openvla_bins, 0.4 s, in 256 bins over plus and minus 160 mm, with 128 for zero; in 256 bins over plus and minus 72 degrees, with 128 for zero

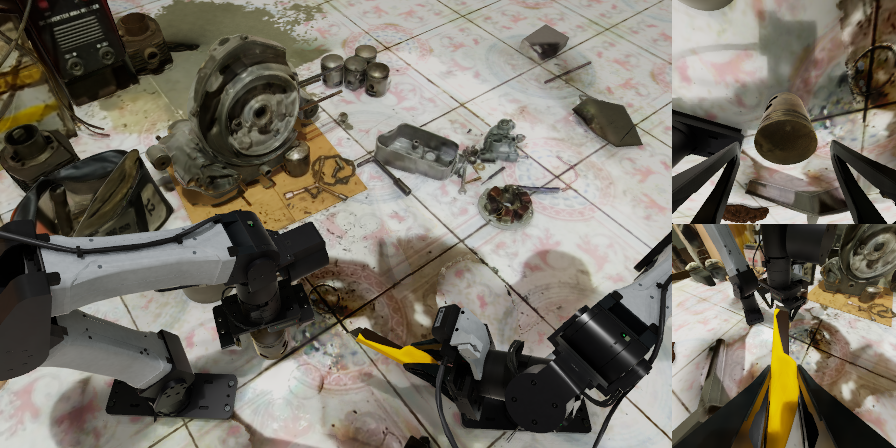R 109 181 638, -83 -2 56, 40 -72 56, 27. L -110 173 765, -1 61 79, 94 -26 22, 95. Camera 801, 0 -58 -81

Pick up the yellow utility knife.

128 128 128 128 128 128 0 129 128 128 128 160 171 248
